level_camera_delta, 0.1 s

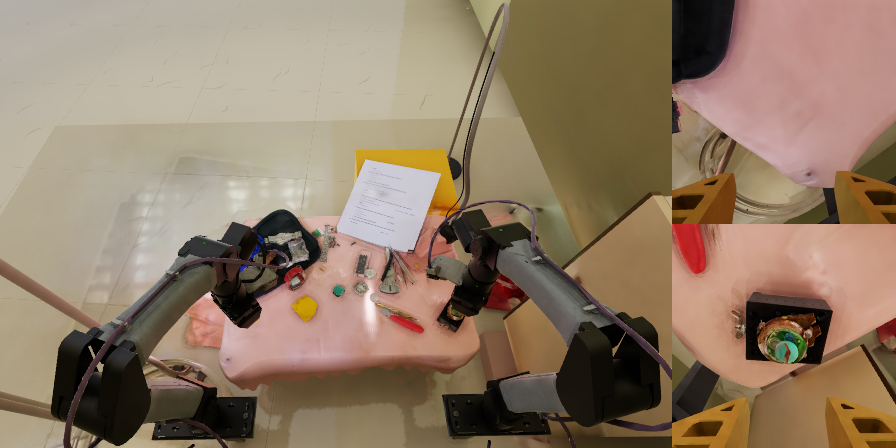R 278 787 334, 0 100 -1, 51 1 86, 34. L -222 792 314, 0 100 0, 72 0 -70, 45. Camera 894, -1 82 57, 100 1 0

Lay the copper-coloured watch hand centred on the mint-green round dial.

done
